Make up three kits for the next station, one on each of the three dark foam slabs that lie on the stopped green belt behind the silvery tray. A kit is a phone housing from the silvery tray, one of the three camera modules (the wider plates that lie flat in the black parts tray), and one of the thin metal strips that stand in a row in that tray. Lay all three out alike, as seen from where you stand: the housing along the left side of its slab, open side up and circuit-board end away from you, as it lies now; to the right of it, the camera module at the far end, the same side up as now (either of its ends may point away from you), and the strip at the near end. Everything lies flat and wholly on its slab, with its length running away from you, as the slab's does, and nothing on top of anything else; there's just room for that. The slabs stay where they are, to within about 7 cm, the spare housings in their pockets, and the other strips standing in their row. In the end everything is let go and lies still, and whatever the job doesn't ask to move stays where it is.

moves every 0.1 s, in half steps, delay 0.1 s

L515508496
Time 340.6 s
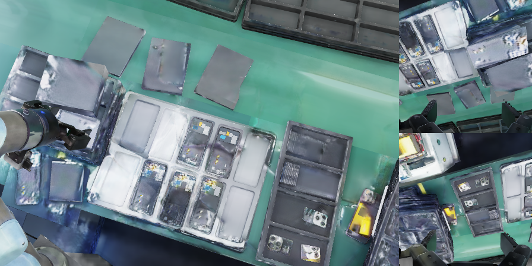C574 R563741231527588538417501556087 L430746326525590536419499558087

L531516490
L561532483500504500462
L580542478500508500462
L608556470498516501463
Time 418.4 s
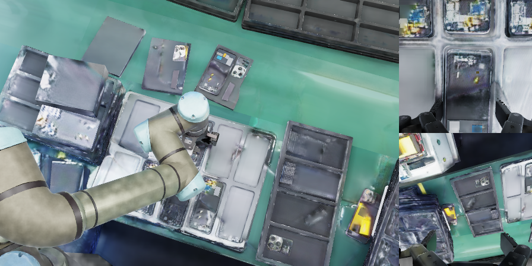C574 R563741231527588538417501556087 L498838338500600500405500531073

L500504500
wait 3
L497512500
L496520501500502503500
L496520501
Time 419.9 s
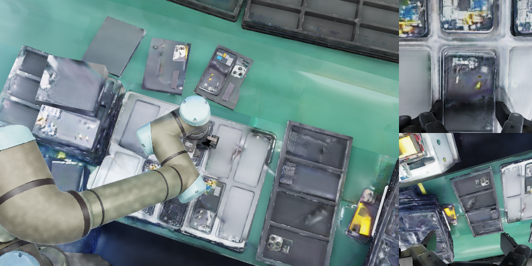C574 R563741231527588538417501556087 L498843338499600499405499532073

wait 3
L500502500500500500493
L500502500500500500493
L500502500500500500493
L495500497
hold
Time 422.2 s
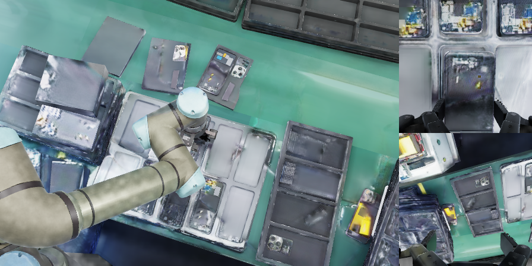C574 R563741231527588538417501556087 L495833342499600499405499532069

L441476638500490500500
L439488639500488500500
L436496642500486500500
L437498641500488500500
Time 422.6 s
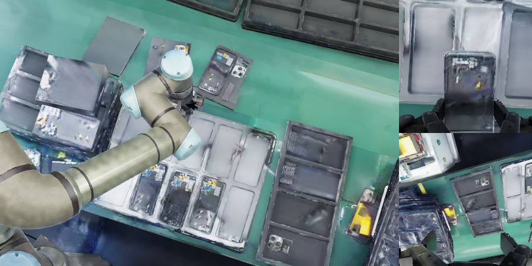C574 R563741231527588538417501556087 L484828368499600500403499524069

L439504639500490500500
L441508638500490500500
L446514623500490500500
L453518606500492500500
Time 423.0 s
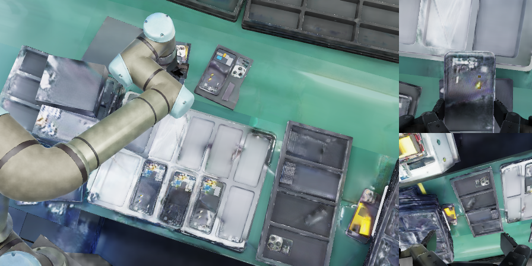C574 R563741231527588538417501556087 L474829390499600500402499518069

L468528571
L478534549
L489524522
L495508512
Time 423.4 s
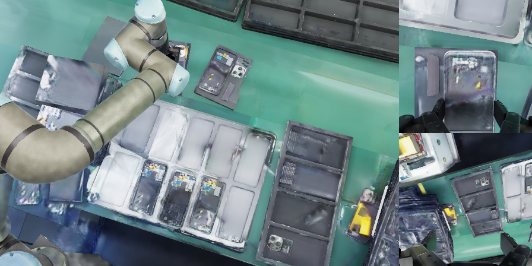C574 R563741231527588538417501556087 L469834403499600499401499516069

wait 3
L501502504
L499506506502502499500
L501512504
L498518501
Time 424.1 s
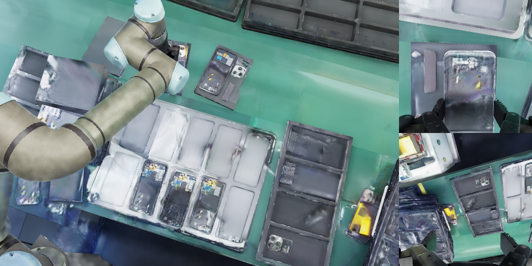C574 R563741231527588538417501556087 L468835404500600500401500517069

L500518500
L500516500
L500512500
L500510500
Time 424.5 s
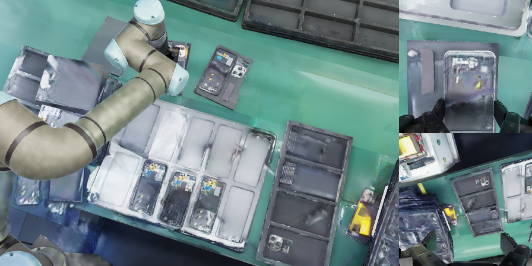C574 R563741231527588538417501556087 L469837404500600500401500517069

L499508498499500498508
L499504498499500498508
L499504498500500500508
hold
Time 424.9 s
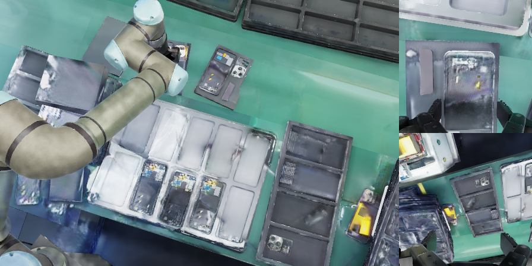C574 R563741231527588538417501556087 L468838404500600500401500517077

hold
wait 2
L502482499
L502462499
L521448469500506500480
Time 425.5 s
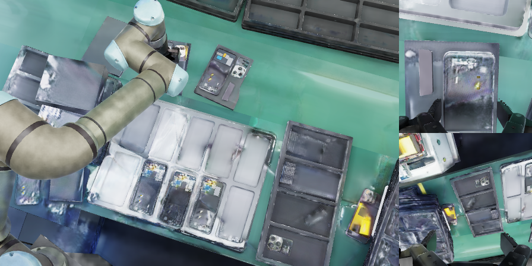C574 R563741231527588538417501556087 L468838404500600500401500517077

L539448441502512499480
L566462398503522497481
L576474382506530498500
L586486366506538498500
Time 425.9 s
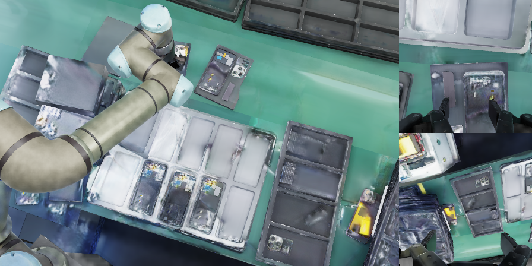C574 R563741231527588538417501556087 L478830389501600501404501528056

L586492366506542498500
L588496365507546496500
L588498365507550496500
L586496363509554495500
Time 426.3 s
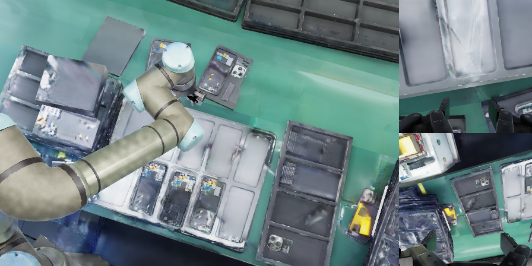C574 R563741231527588538417501556087 L492829367503600504414500550056

L586496363506556495500
L588496362506556492500
L589498363505558493500
L589498363506558492500
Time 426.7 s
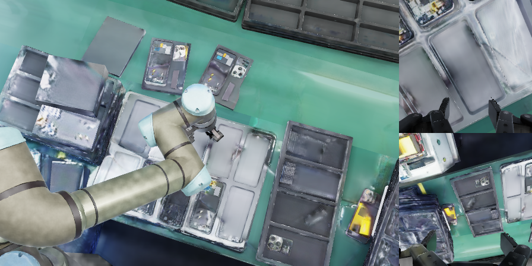C574 R563741231527588538417501556087 L508829342508599506436501577056

L589498363506560492500
L588498362505558491500
L588496362502558490500
L588496362501556492500
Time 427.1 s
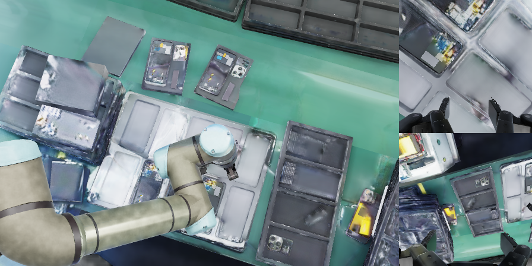C574 R563741231527588538417501556087 L526829313517599504473500596056

L588498362501554492500
L588502362502550493500
L588500362501548492500
L589502363499544493500
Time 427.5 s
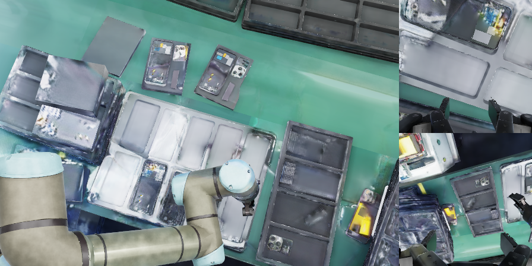C574 R563741231527588538417501556087 L542829288522598499505500600056

L589506363499540493500
L579514379499530496500
L567520392499524496500
L546528428499514498500
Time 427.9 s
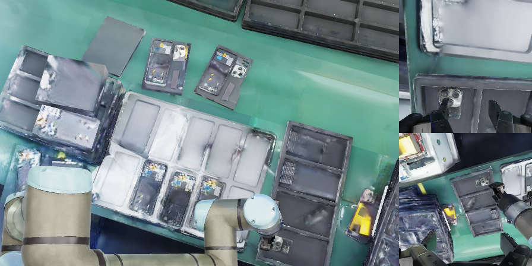C574 R563741231527588538417501556087 L556831266524597493526501596056

L533534449500508500500
L515524480
L506510492
hold
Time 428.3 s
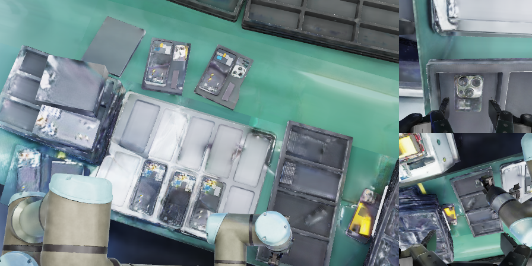C574 R563741231527588538417501556087 L560836259524597492530501595056

hold
L498508501
L497516503502500499500
L497524503
L498524501
L499522498
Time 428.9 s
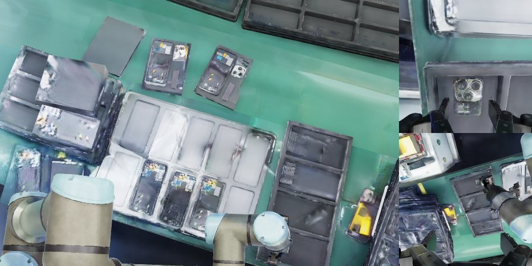C574 R563741231527588538417501556087 L560839260525597492530500596056

L499518498
L500514500
L500510500
L500508500
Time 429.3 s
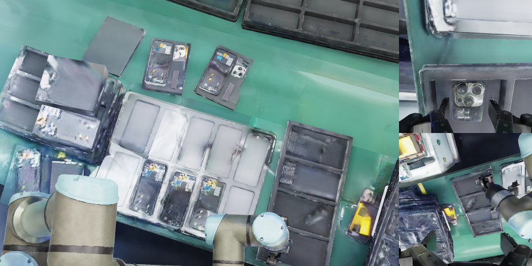C574 R563741231527588538417501556087 L560841259524597492530500595056

L500508500
L500508500
L500508500
L500504500500500500477
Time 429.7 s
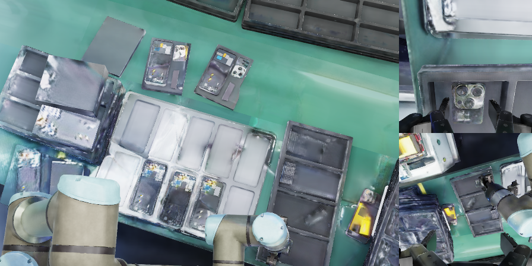C574 R563741231527588538417501556087 L560842259525597492530500595056

L498504501500500500477
L497502500500500500478
L496502501500500500493
L496502501500500500494
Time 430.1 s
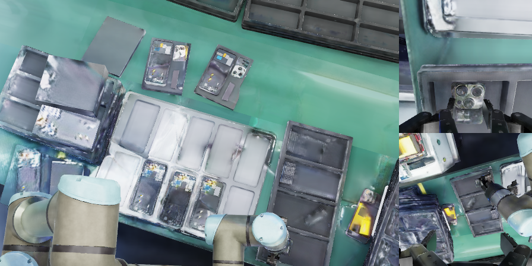C574 R563741231527588538417501556087 L560842259525596492530500595040

L497502500500500500494
hold
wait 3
L497484500
L497466500
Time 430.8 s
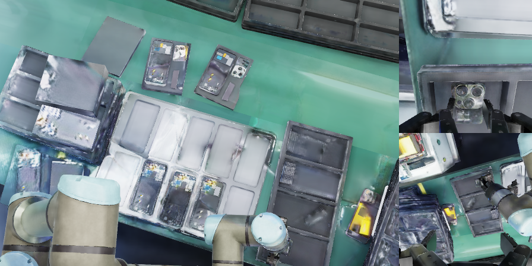C574 R563741231527588538417501556087 L560842259525596492530500595040

L485442523500496500490
L477430545500494500490
L453442591500486500490
L439460618500482500490
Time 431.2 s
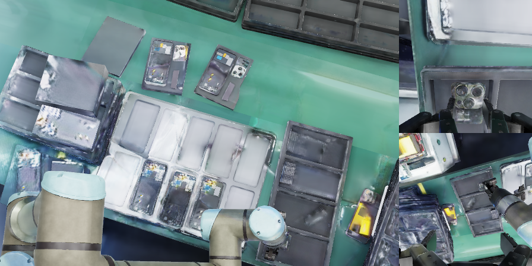C574 R563741231527588538417501556087 L557833265525597493527500596040

L427482641500476500490
L427488641500474500490
L426496642500472500490
L427496644500470500490
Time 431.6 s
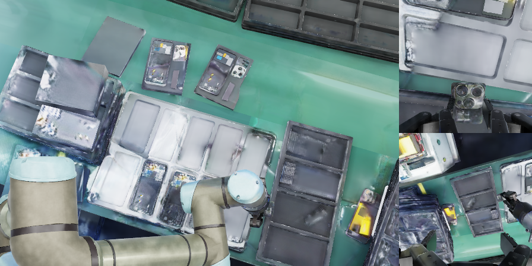C574 R563741231527588538417501556087 L544829289525597497513500599040

L427496644500468500490
L427496644500466500490
L424498644502464499490
L426498645502464499490
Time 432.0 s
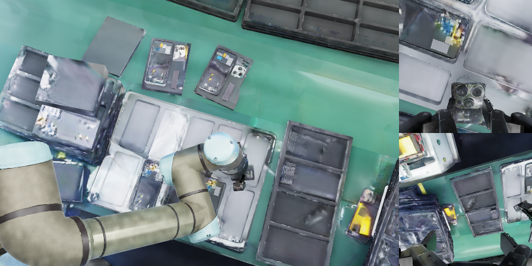C574 R563741231527588538417501556087 L529829318525597503490500599040

L424498644500462500490
L426498645499462498490
L424502644500460500490
L426502645500462500490
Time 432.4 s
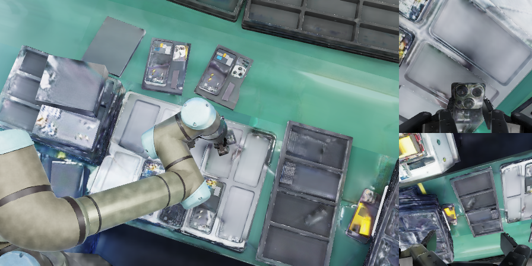C574 R563741231527588538417501556087 L517829341525597508469500595040

L427500644500460500490
L424500644500462500490
L424500644500462500490
L424500644500462500490
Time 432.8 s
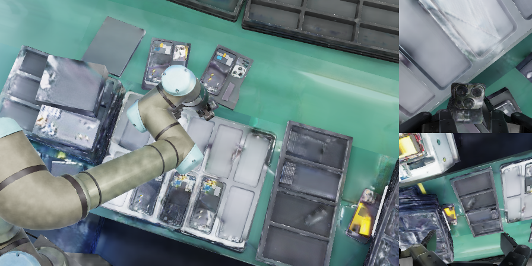C574 R563741231527588538417501556087 L502829370522596515445500583040

L420500642500462500490
L415500638500464500490
L404496632498466501490
L398494624498468501490
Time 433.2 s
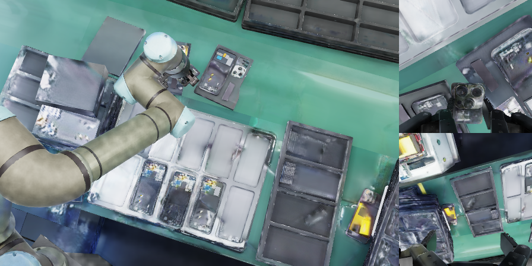C574 R563741231527588538417501556087 L490828393519596519429500570040

L385490612500468500490
L377490602500470500490
L367488587500474500490
L363486580500476500490
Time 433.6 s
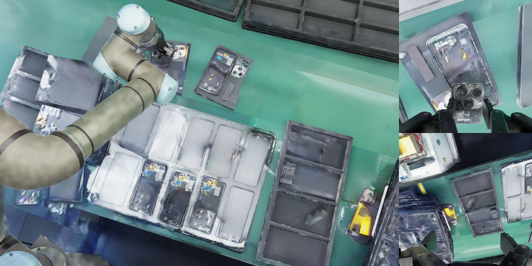C574 R563741231527588538417501556087 L466826415514597522416500553040

L375496565500480500490
L390504558500484500490
L425522539499492498490
L448532528
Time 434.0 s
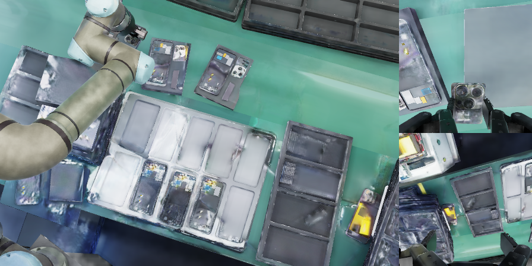C574 R563741231527588538417501556087 L447826424512596523411500545040

L479526512
L489512506
hold
hold
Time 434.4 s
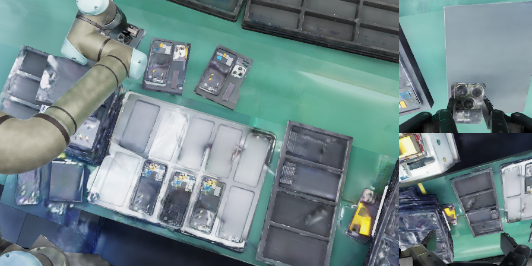C574 R563741231527588538417501556087 L443830427512596523410501544040

L503502503500498503490
L507506505
L505510503
L503512500
L500520500
L500530500
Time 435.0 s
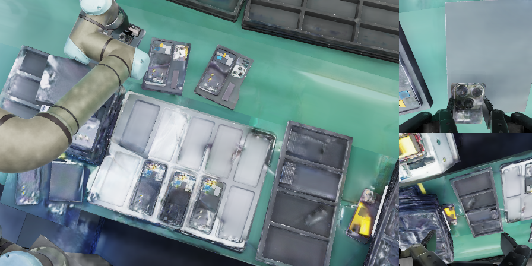C574 R563741231527588538417501556087 L443831428511597523410500544040

L502532499
L502526499
L500518497
L499514498
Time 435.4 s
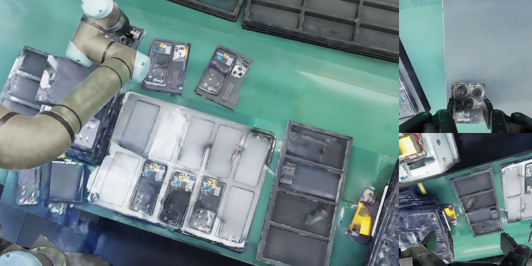C574 R563741231527588538417501556087 L443836428511597523410500544040

L499510498
L500510500
L499506498498498501514
L500504500498498501509
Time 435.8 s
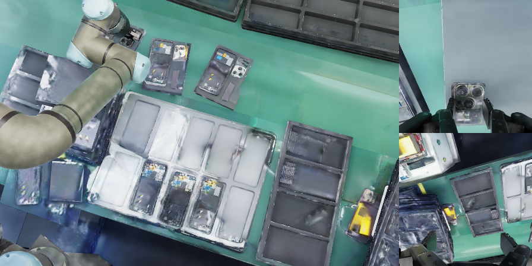C574 R563741231527588538417501556087 L443837428511597523410500543040

L500502500498500501509
hold
hold
hold
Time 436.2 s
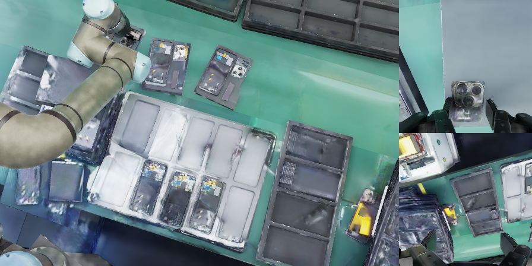C574 R563741231527588538417501556087 L443838428511597523410500543048

hold
L502484499
L502466499
L530450483500504500521
L558446470500506500521
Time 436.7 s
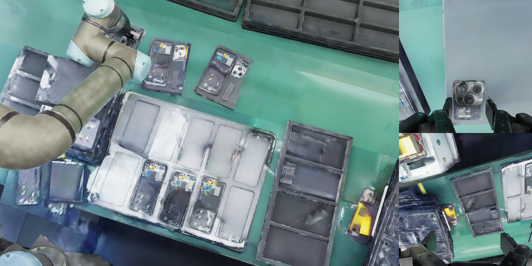C574 R563741231527588538417501556087 L444835427510597522410500544049

L600460448497516503520
L617476437495520504507
L633488426494528505500
L633492423491530505500
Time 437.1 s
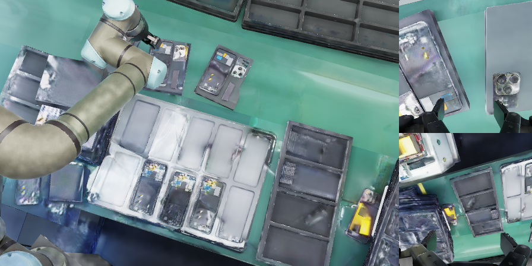C574 R563741231527588538417501556087 L464829416511598518416499554069

L631496414491536508500
L630496410491538508500
L623502400492540509500
L620496400492540509500
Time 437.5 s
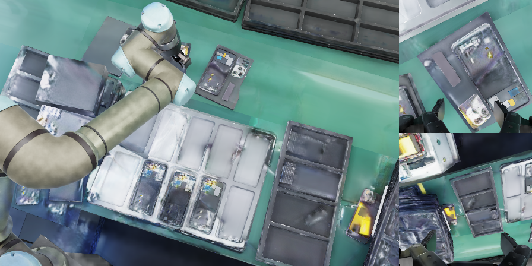C574 R563741231527588538417501556087 L488829400509599510430499572069

L615500394491542510500
L614498393491544510500
L610502388492544512500
L608502386493544514500
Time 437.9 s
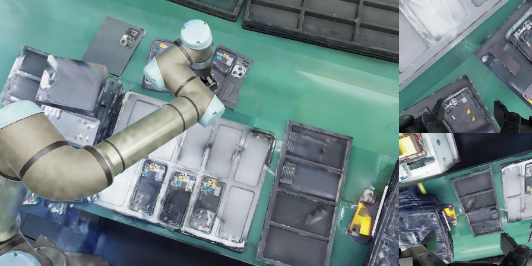C574 R563741231527588538417501556087 L508829380504600502452500588069

L608502386496544514500
L607502388496544514500
L607502388496544514500
L607502388496544514500
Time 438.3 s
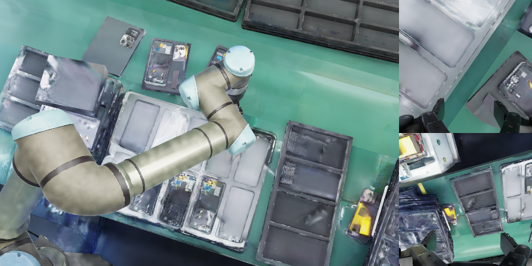C574 R563741231527588538417501556087 L526829362496600500475499597069

L608502389499542514500
L608502389500540513500
L608502389500536513500
L608502386500536513500
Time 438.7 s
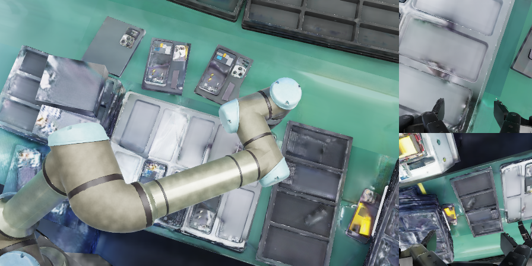C574 R563741231527588538417501556087 L548830338487599501504500600069

L608506389502532512500
L607510390502530509500
L593522405501522507500
L580528418499518506500
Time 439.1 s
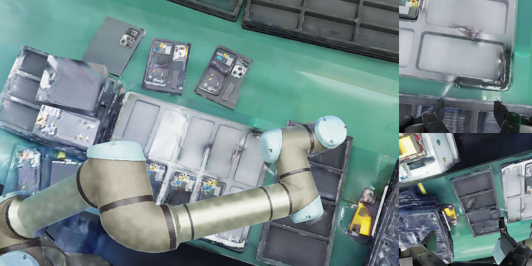C574 R563741231527588538417501556087 L567831319481598505522500597069

L552538447501510504500
L533540465501506502500
L511528488
L506512495
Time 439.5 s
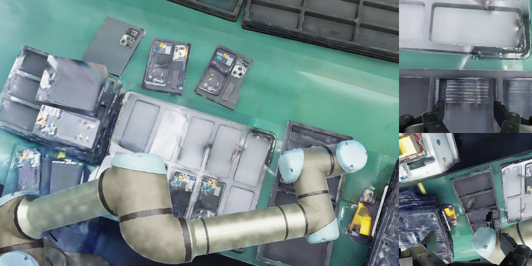C574 R563741231527588538417501556087 L574837311479598506527500596069

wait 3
L498504501
L498508501
L498512501
L500510500
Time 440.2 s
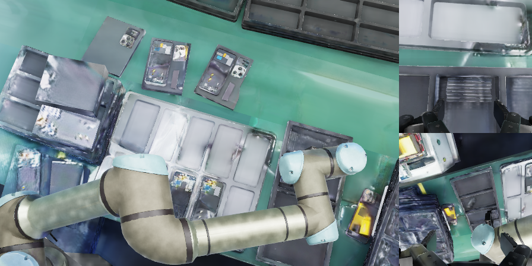C574 R563741231527588538417501556087 L574839311479598506527500596069

L500512500
L500510500
L500508500
L498506501
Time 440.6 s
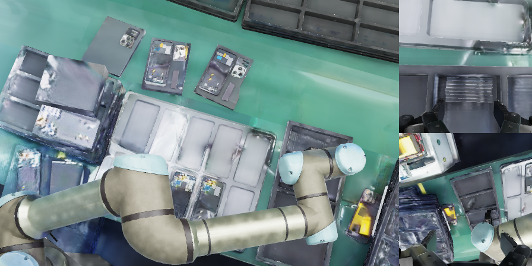C574 R563741231527588538417501556087 L574841311480598506527500596069

hold
hold
hold
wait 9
L499500498500500500488
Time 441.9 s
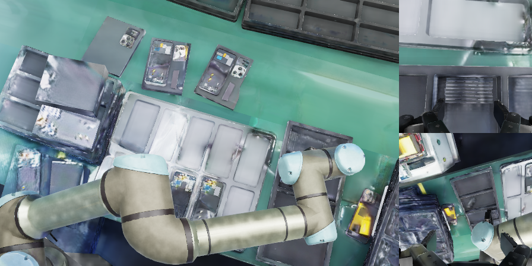C574 R563741231527588538417501556087 L574841311479598506527500596069

L499500498500500500488
L499500498500500500488
L500498500499500498494
L500498500499500498494
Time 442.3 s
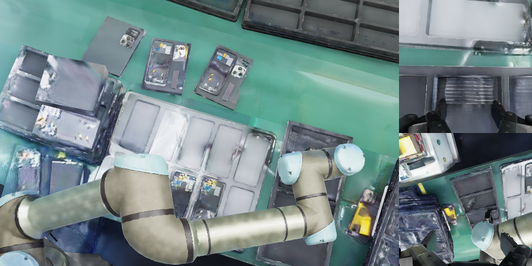C574 R563741231527588538417501556087 L574842311479598506527500596064

L502498499500500500494
hold
hold
hold
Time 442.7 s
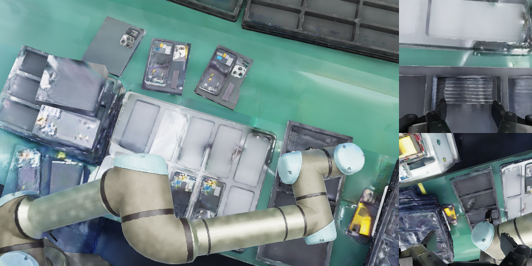C574 R563741231527588538417501556087 L574841311480598506527500596064

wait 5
L503486500
L507474499
L507442502
L507422505499498498490
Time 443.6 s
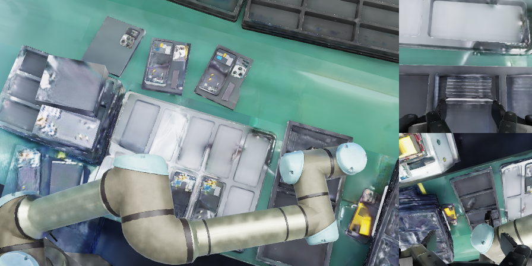C574 R563741231527588538417501556087 L575837311479598506527500596064

L465424539498480494490
L427434571497464487490
L386464600499444480490
L381480601499438477490
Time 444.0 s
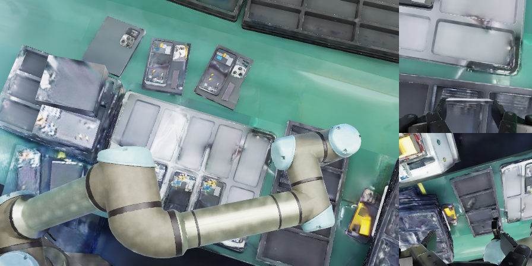C574 R563741231527588538417501556087 L567827318483599502513500599064

L373498603502426475490
L375500604504422473490
L373502603510414471490
L374502605513412471490
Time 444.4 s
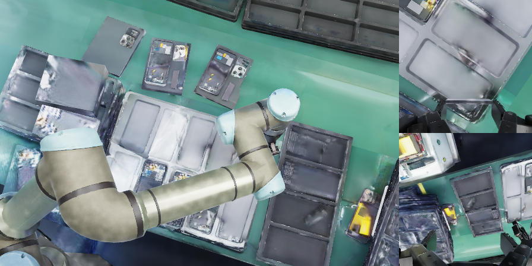C574 R563741231527588538417501556087 L542826339502600500461500592064

L374502605519406473490
L375502606524404475490
L375502604527402480490
L373502603530402483490
